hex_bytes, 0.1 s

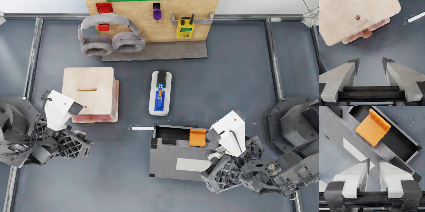R 138 618 63, -33 91 27, 79 10 60, 12. L -223 659 124, 18 91 37, 91 0 -42, 40. Camera 792, 1 96 30, 100 -1 0

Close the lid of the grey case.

8328658798487A77F2CF98008008008008008005C0
